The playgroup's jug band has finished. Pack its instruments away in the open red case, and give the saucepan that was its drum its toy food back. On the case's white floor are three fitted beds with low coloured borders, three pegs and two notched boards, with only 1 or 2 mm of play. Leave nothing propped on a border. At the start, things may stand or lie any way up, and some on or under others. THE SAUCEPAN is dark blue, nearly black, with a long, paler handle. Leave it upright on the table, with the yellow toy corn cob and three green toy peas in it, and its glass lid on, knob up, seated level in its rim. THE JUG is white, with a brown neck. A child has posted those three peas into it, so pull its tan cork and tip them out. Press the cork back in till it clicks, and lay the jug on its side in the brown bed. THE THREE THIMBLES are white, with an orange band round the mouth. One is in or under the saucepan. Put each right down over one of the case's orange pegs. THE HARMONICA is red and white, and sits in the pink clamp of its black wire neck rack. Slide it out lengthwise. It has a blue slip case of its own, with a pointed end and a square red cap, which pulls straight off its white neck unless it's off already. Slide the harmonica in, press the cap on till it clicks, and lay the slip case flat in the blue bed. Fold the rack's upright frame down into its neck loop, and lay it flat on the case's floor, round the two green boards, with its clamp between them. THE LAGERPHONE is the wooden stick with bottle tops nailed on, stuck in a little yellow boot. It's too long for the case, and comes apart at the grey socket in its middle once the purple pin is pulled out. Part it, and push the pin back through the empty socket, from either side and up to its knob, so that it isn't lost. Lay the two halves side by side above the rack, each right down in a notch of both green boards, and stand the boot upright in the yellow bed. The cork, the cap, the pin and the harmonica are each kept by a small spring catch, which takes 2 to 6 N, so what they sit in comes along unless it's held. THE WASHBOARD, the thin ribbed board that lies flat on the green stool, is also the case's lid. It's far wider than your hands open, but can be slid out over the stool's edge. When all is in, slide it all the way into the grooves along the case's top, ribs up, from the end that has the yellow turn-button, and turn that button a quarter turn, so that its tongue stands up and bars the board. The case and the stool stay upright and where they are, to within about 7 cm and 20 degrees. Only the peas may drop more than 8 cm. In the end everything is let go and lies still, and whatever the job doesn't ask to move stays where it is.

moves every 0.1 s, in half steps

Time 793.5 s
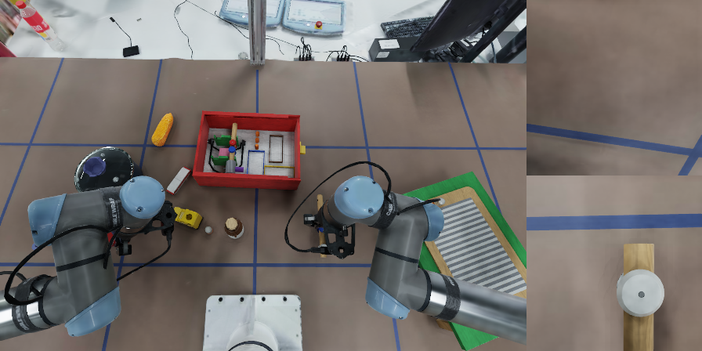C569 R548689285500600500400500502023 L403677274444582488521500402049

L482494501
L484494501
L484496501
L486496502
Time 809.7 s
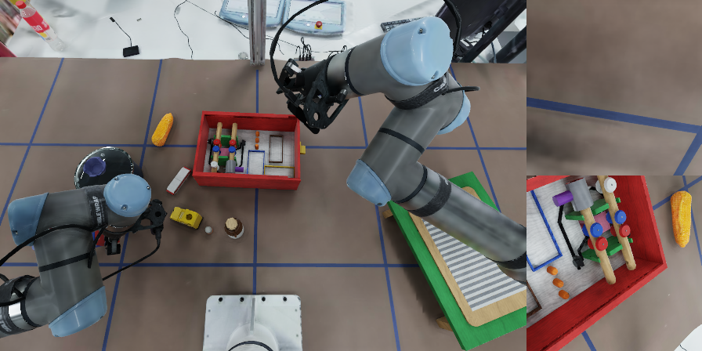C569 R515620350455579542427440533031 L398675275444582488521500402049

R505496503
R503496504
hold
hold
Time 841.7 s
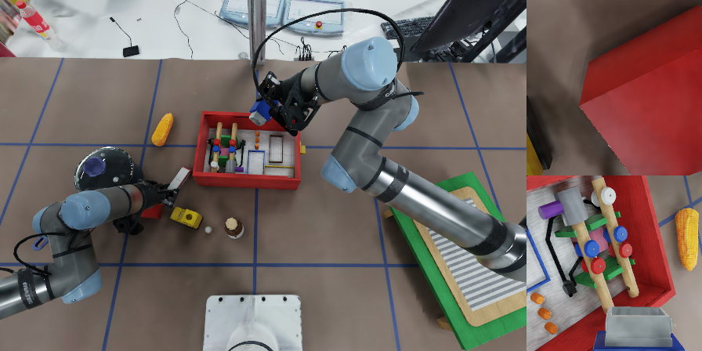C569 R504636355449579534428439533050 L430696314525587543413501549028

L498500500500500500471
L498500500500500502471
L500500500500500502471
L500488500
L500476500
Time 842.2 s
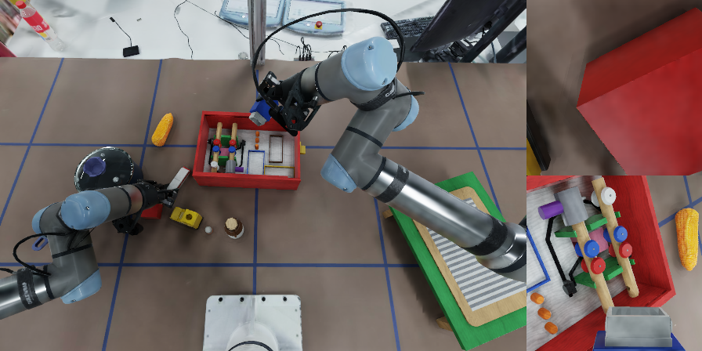C569 R504636355449579534428439533050 L429696314524587543412500548028

L500464500
L502456502
L502452502
L502462502
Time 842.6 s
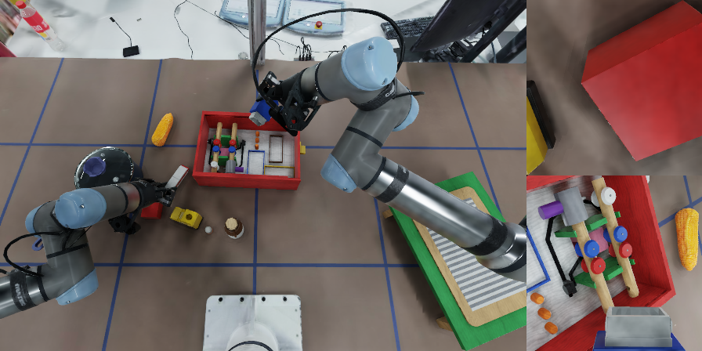C569 R504636355449579534428439533050 L429691314524587543412500548028

L502474500
L502484500
L502492500
L502496500
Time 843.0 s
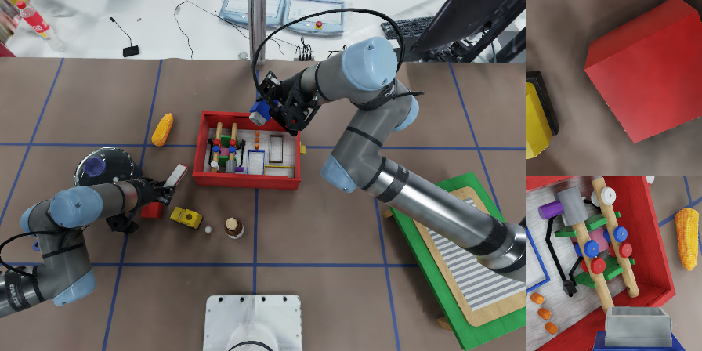C569 R504636355449579534428439533050 L429689314524587543412500548028

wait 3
R498500500
R494500501501502504490
R487500504504502509490
R477500506505504517490
R467500506509506527490
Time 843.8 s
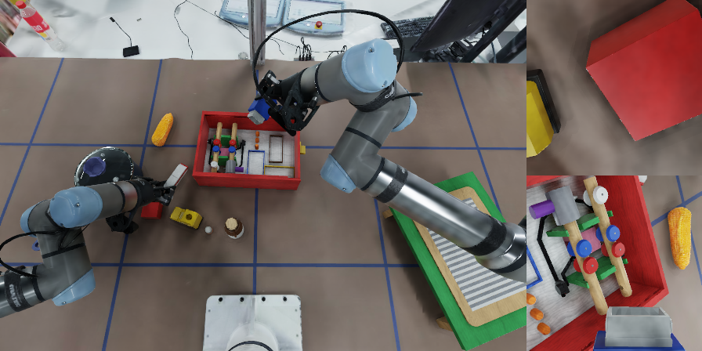C569 R503636356446577535430436532050 L429689314524587543413500549028

R460500505508508535490
R458498503510508543490
R457494498509508549490
R458488493508508555490
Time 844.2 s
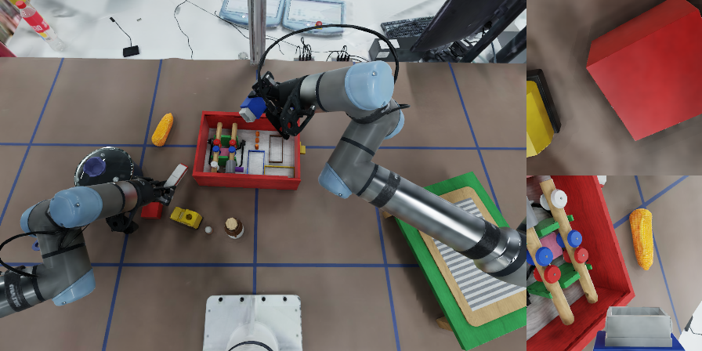C569 R498635356437567540441426532050 L429688314524587543413500549028

R463484486507508562490
R472478479504508566490
R482474469500508571490
R493470463499506573490
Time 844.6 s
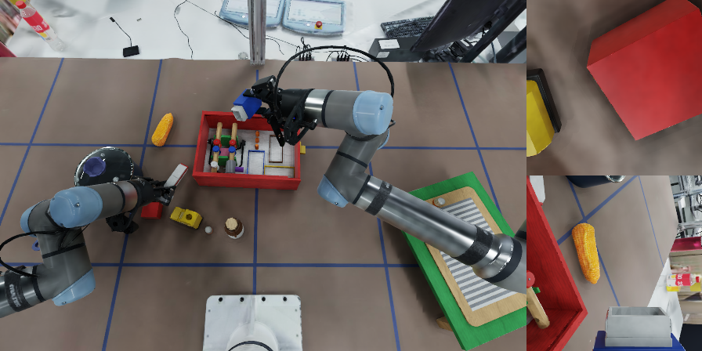C569 R494632355422545544466411531050 L429688314524587543413500549028

R506468454495506574490
R519466450493504574490
R531466448491502573490
R541468446488500569490
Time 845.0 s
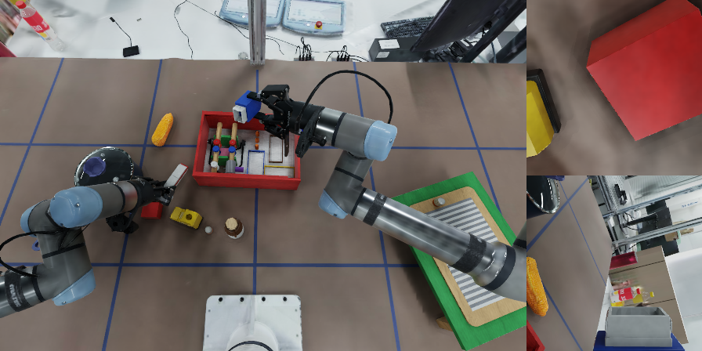C569 R495628349413520545495406533050 L429689314524587543413500549028

R547470447487498565490
R550474450488496559490
R549478457489496551490
R544484464491496540490
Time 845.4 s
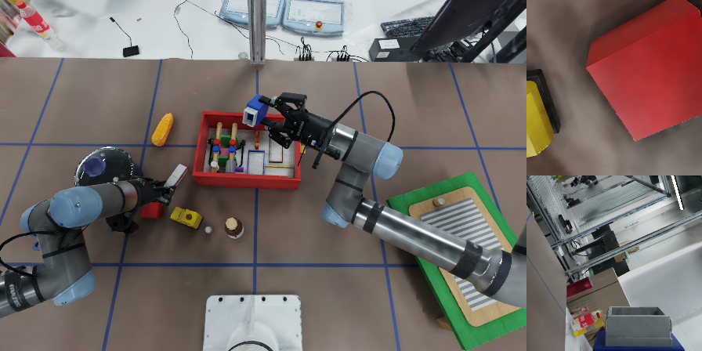C569 R500624344410500543519409538050 L429689314524587543413500549028

R534490474493496530490
R523496482495498519490
R514500489496498511490
R509502492
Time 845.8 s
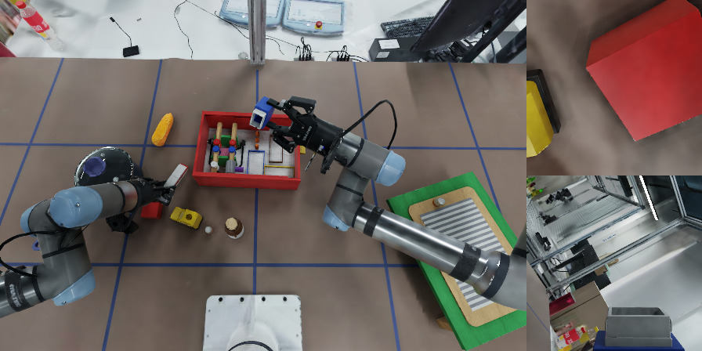C569 R503622341410492542527412540050 L429689314524587543413500549028

R505504495
R504504497
R502504498
hold
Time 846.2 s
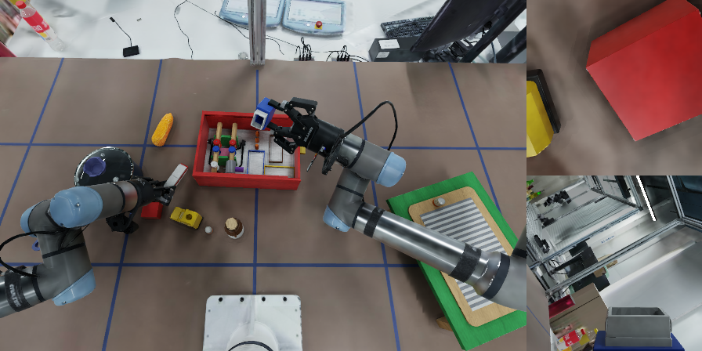C569 R504623341410491542528413541050 L429689314524587543413500549028

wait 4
L515476505499496494490
L547414514492486479490
L585332521485474460490
L613258520478466445490
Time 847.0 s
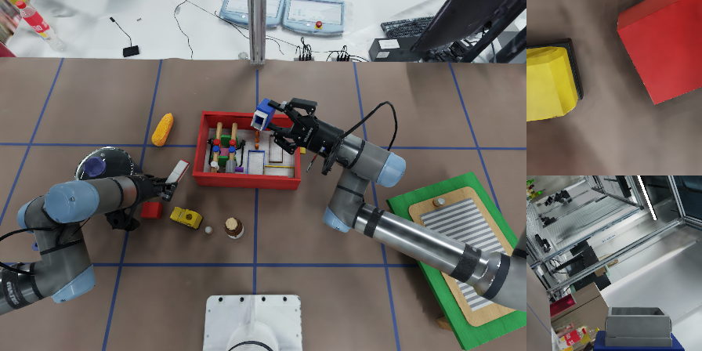C569 R504623341410491542527413541050 L434680316528586542411508544028

L594288516481472453490
L590276506479474453490
L569312500483480462490
L548362497487486474490
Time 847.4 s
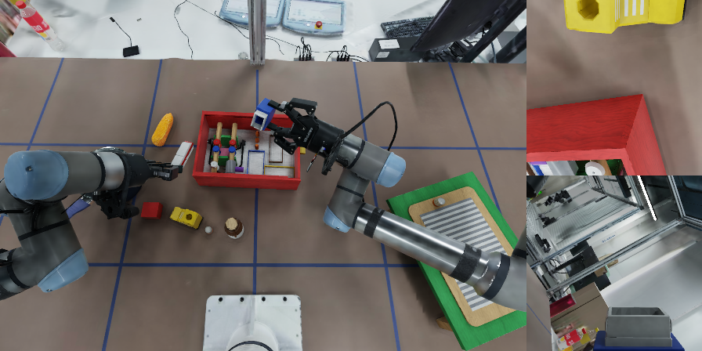C569 R504623341410491542527413541050 L445654317540583539410529532028

L530408497491490483490
L516448497494494491490
L508474499497498494490
L504486499
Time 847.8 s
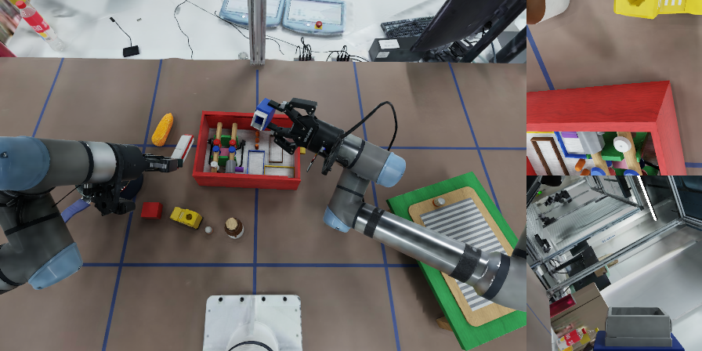C569 R504623341410491542527413541050 L448646317543582538410534528028

L502492500
L502494500
hold
hold
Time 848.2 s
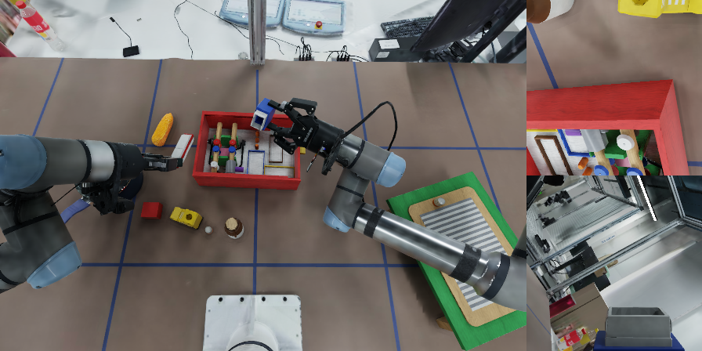C569 R504623341410491542527413541050 L448645317544582537411535528028

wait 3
L502502502500498500490
L513496502497496494490
L529488503493492485490
L547478502488486476490
L565466503482482465490
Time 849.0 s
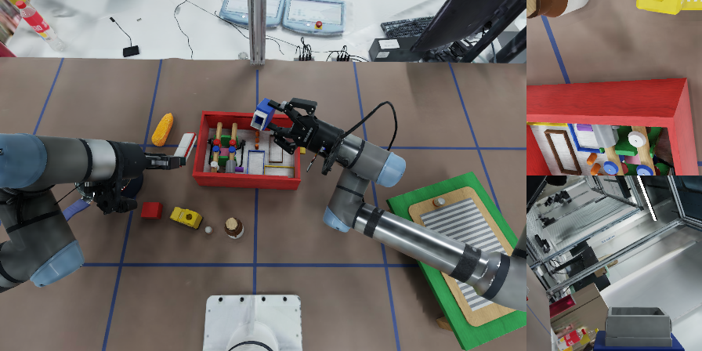C569 R504623341410491542527413541050 L451643317547580537412541525028

L582452504476478456490
L596440501468476447490
L606430499461476442490
L611418496454476437490
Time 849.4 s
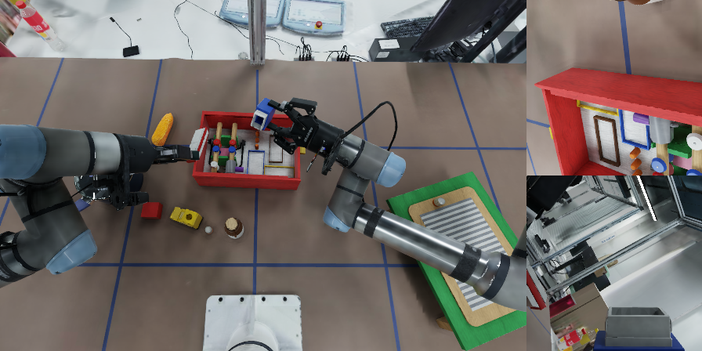C569 R504623341410491542527413541050 L462637317560573533421560511028

L612410492450478436490
L609402487446480436490
L605398483442484439490
L598396479441488441490
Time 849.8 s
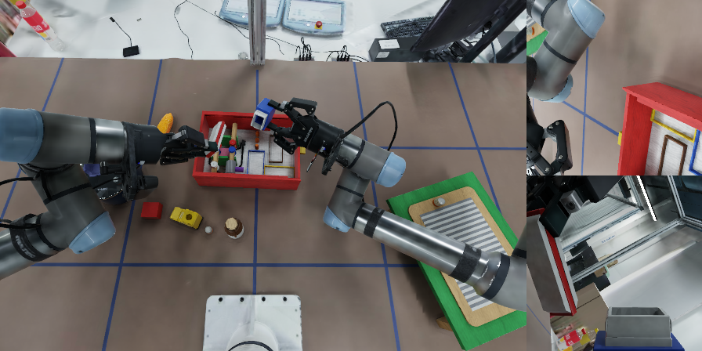C569 R504623341410491542527413541050 L476625316576561524440579489028

L589398474440492446490
L578400472441494452490
L568406470444498457490
L556414470447502463490
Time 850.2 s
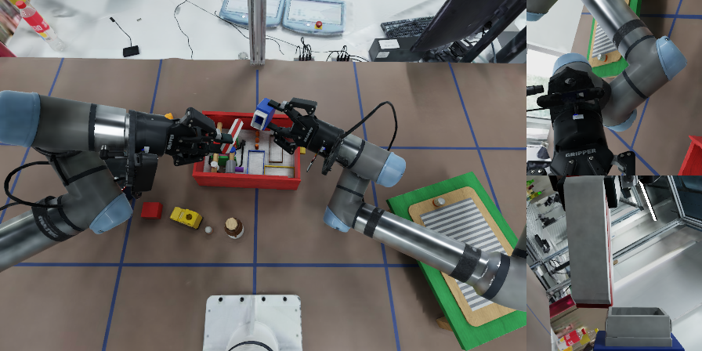C569 R504623341410491542527413541050 L486613312587547513459585468028

L546426472452504470490
L536438475457504477490
L527450479466504482490
L518464485476504488490
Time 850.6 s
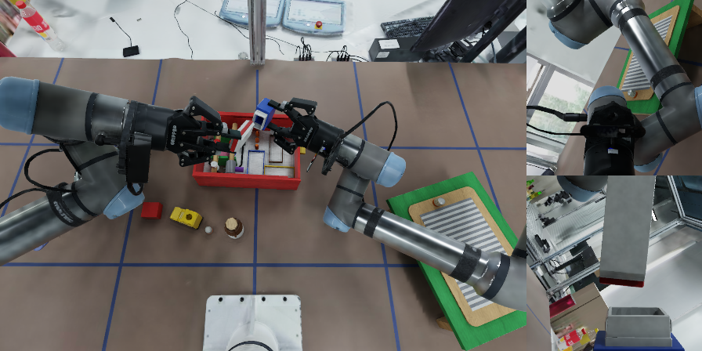C569 R504623341410491542527413541050 L490605310592540505467582454028

L510478490484502493490
L505488495491502495490
L502496500
hold
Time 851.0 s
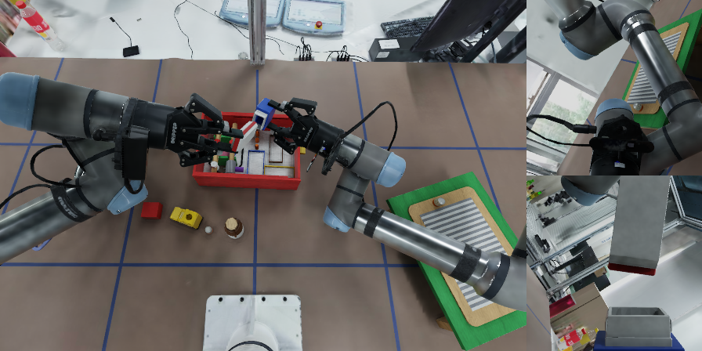C569 R504623341410491542527413541050 L491602308593537501469581450028

hold
hold
hold
hold
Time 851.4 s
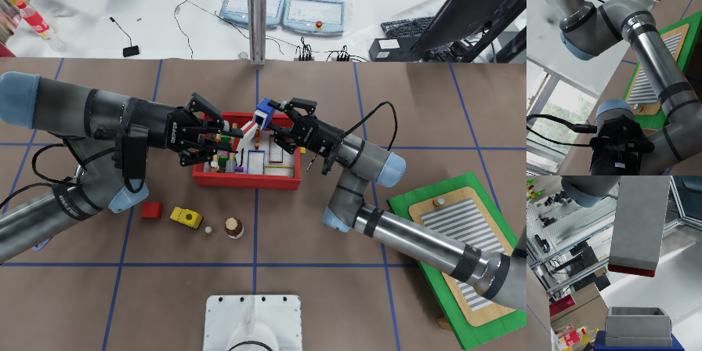C569 R504623341410491542527413541050 L491603308593536501469580449028

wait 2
L504504509
L505510519502502500490
L507514525
L508514525
L508512523
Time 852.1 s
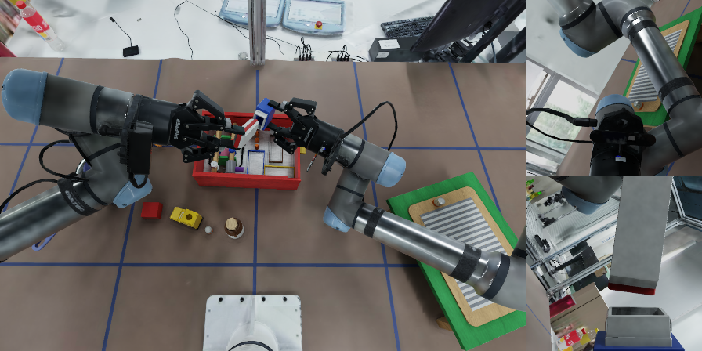C569 R504623341410491542527413541050 L492604311593536501469581450028

L507510519
L504506513
L504502509
L503498508
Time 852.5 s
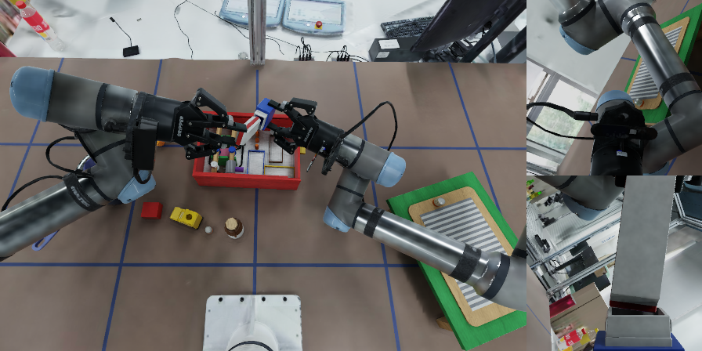C569 R504623341410491542527413541050 L493605313593536501469581450028

L503502504505502495490
L500506502513502492490
L500514500519502491490
L500520498522502488490
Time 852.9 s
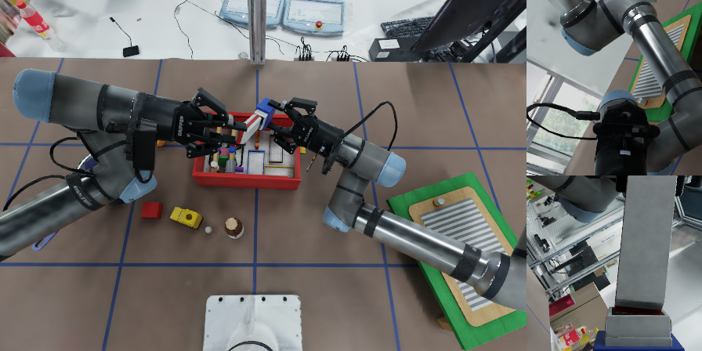C569 R504623341410491542528413541050 L493605314594534501470583454028

L503522504519502491490
L504522511513502494490
L507522519508500497490
L512522524
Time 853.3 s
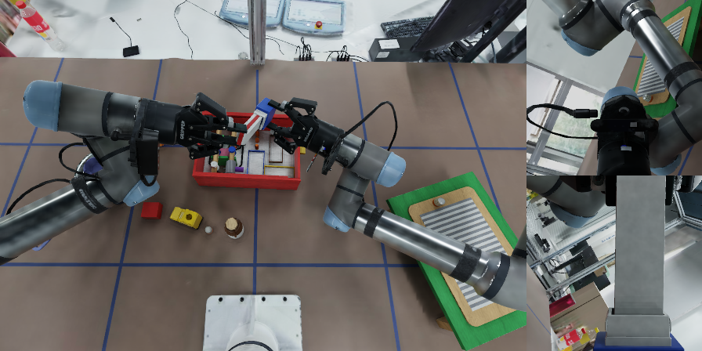C569 R504623341410491542527413541050 L493608315595531503473587459028

L513522528
L515520526
L512518524
L510514525
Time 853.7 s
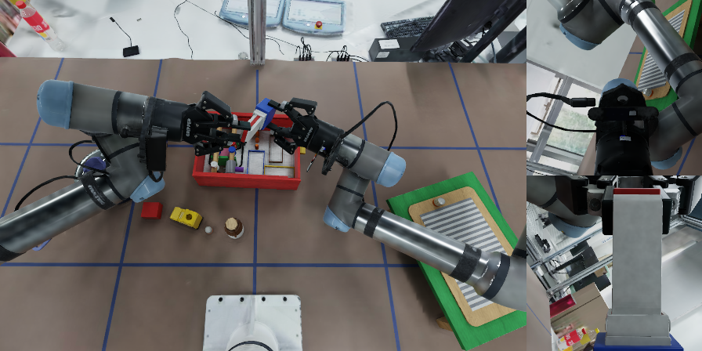C569 R504623341410491542527413541050 L495611318595531503473587459028

L510514523
L510512521
L509512519
L507510517
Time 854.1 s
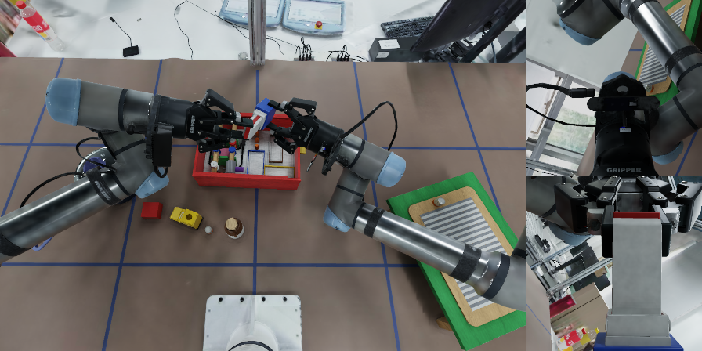C569 R504623341410491542527413541050 L496612321595531503473587459028

L507508515
L504508513
L504506511
L504506511
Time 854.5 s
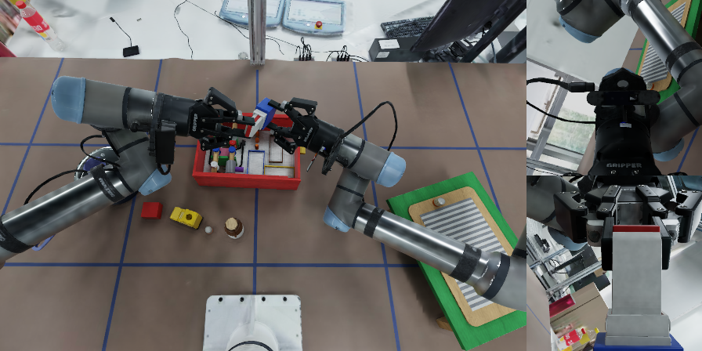C569 R504623341410491542527413541050 L496613322595531503473587460028

L504506511
L504506511
L504506509
L504506509
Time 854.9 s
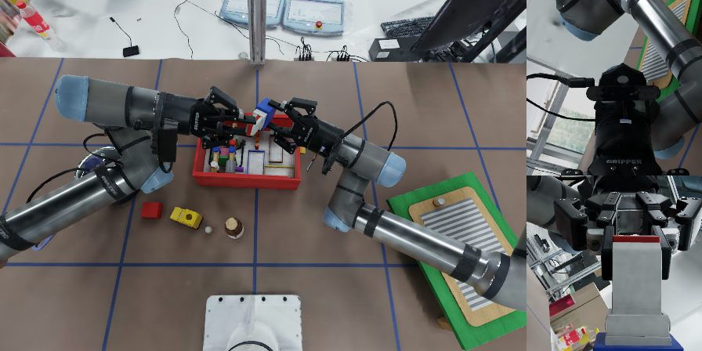C569 R504623341410491542528413541050 L497614323595531503473587460028

L503506508
L503504508
L503504508
L503504508
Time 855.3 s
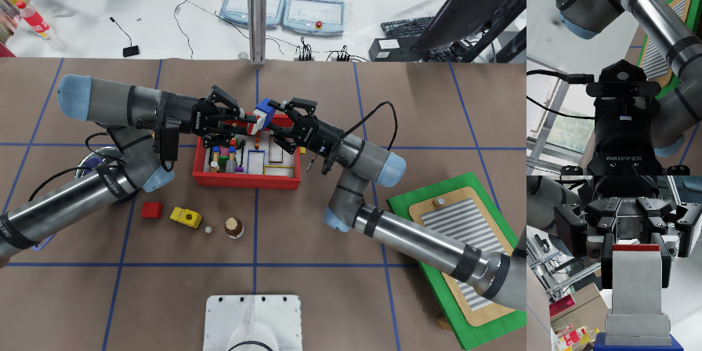C569 R504623341410491542527413541050 L497614324595531503473587460028

L503504508
L503504508
L503504508
L503504506
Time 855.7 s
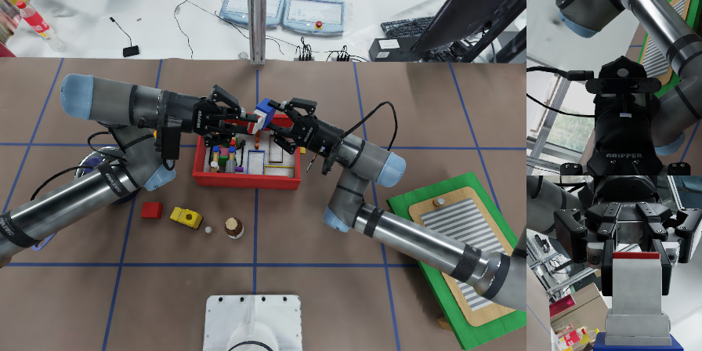C569 R504623341410491542527413541050 L498615325595531503473587460028

L503504506
L501502504
hold
hold
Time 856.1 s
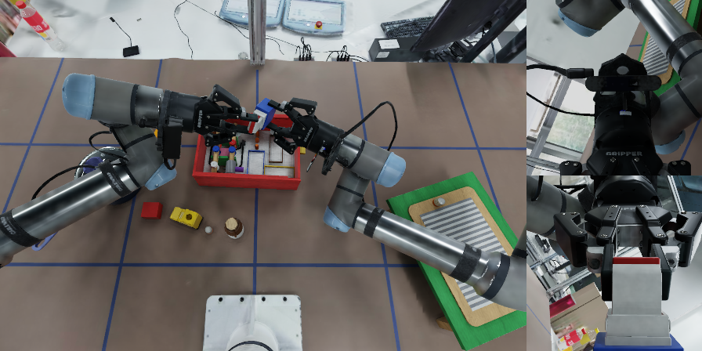C569 R504623341410491542527413541050 L498615326595531503473587460028

hold
hold
L500500502500500500514
L500500502500500500513
L500500500500500500513
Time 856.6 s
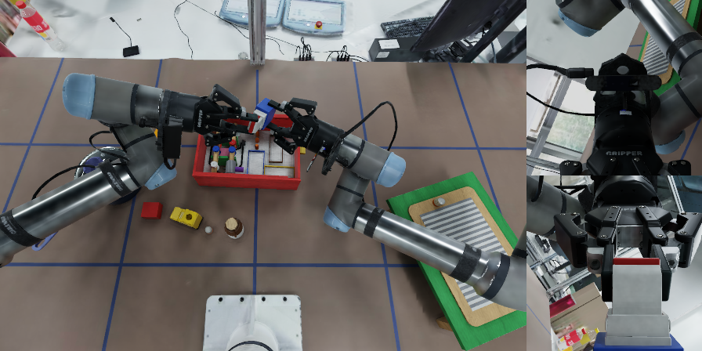C569 R504623341410491542527413541050 L498615326595531503473587459028

L498500500500500500513
L490496500500500500513
L484494499
L477492498
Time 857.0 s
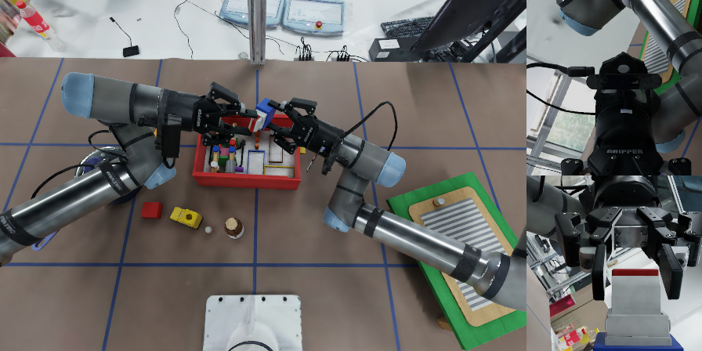C569 R504623341410491542527413541050 L498615326595531503473587459041

L473492497
L473492497
L475492496
L477492496
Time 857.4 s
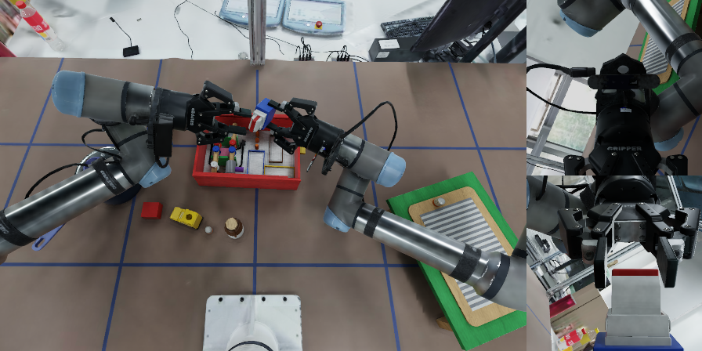C569 R504623341410491542527413541050 L494614326595531503473587459041

L479494498
L481494497
L483494497
L483496497
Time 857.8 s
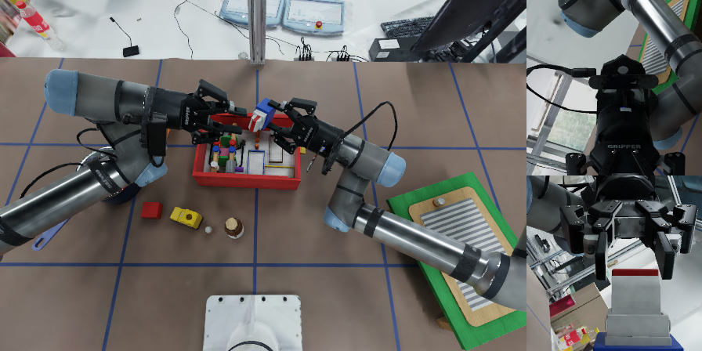C569 R504623341410491542527413541050 L492613326595531503473587459041

L485496497
L487496496
L487496498
L489496498
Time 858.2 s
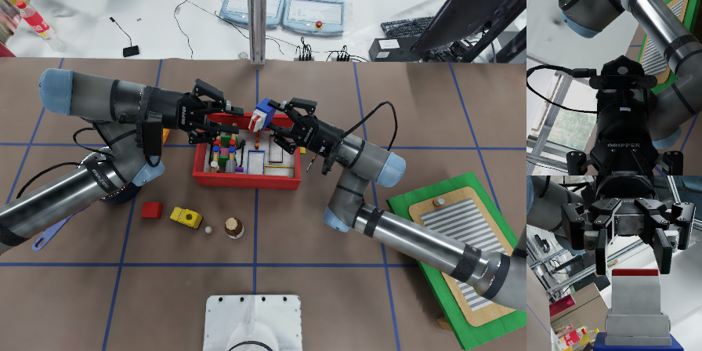C569 R504623341410491542527413541050 L490613326595531503473587459041

L489496498
L489498498
L491498497
L491498497
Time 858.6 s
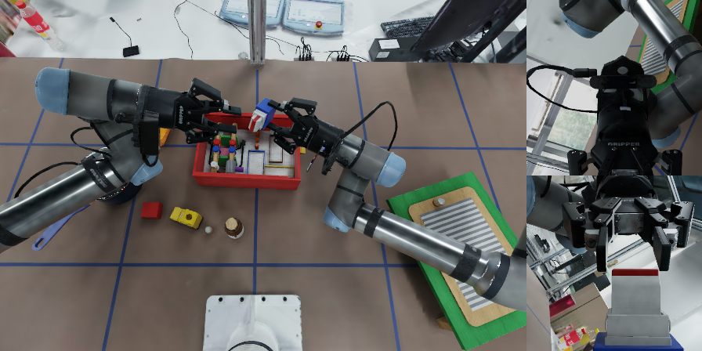C569 R504623341410491542527413541050 L489612326595531503473587459041

L491498497
L491498497
L491498497
L491496497
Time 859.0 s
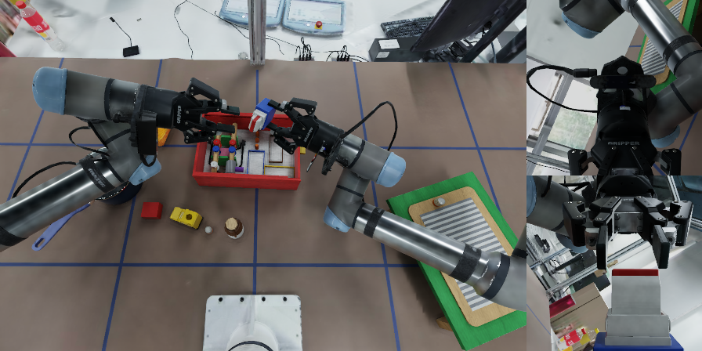C569 R504623341410491542527413541050 L488612326595531503473587459041

L491496495
L493498497
L493498497
L495500497
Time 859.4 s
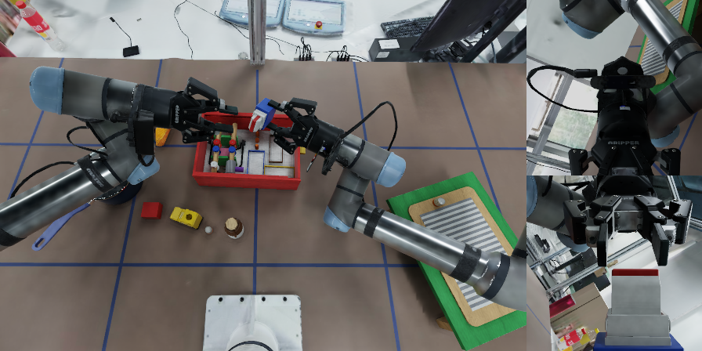C569 R504623341410491542527413541050 L488612326595531503473587459041

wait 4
R524476534506506499490
R580422608516516499490
R639364674526528499490
R628372660524526500490
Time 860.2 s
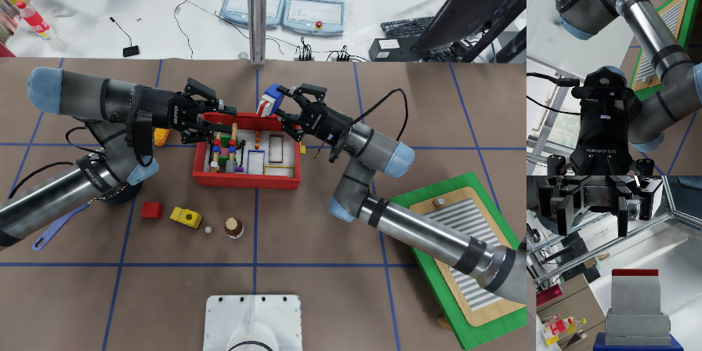C569 R511616350412489546529411535050 L487612326595531503473587459041

R628372648524524500490
R589410598516516499490
R558442563510510500490
R533466535506506499490
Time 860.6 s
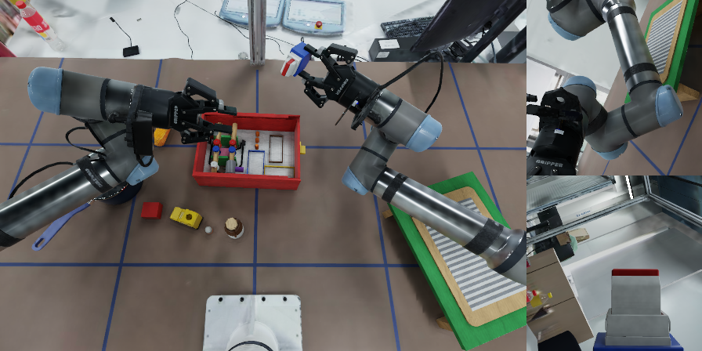C569 R523604364416485552531409525050 L487612326595531503473587459041

R517482517
R510492508
R505494505
R503498504
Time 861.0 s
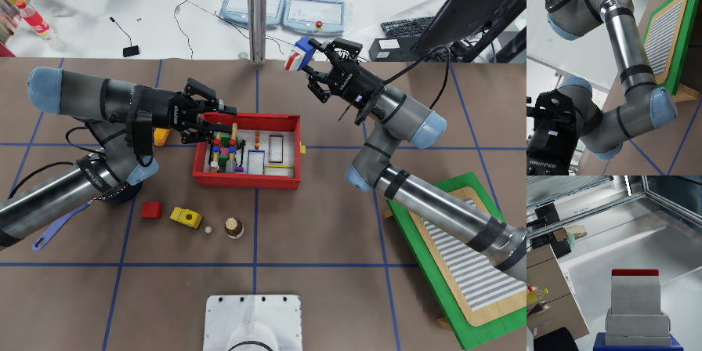C569 R524602366416485553532408524050 L487612326595531503473587459041

hold
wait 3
L500506498496496501500
L492522491484486501500
L482546481464468500500
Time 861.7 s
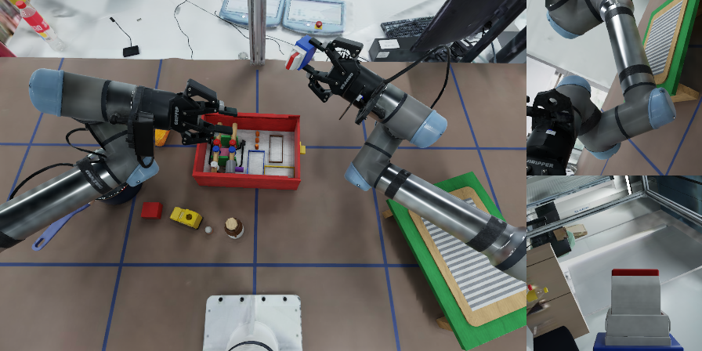C569 R525602366417485553531408524050 L487612325595531504473587458041

L465572466443450502500
L443598453425430501500
L420614441415416503500
L394620431409406504500
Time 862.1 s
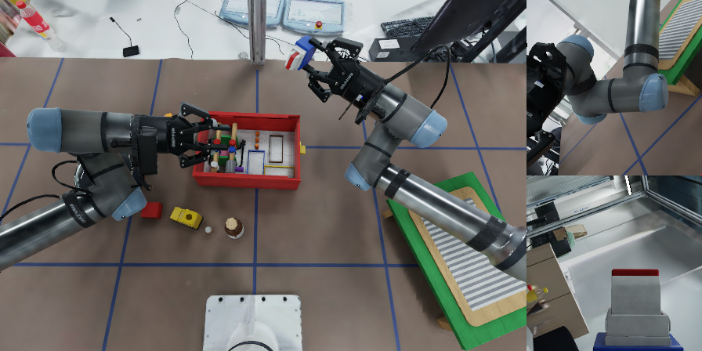C569 R525602366417485553531408524050 L482623320592535519488570430041

L373616425411400504500
L360602423419402504500
L357582428432408504500
L369560438446422506500
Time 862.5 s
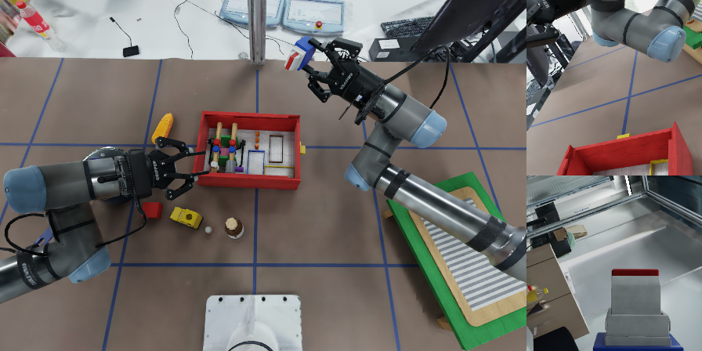C569 R524603366416485553531408524050 L467637311579547539520541411041

L396538453462440505500
L430522470476462502500
L458510483488478502500
L478504492494488501500
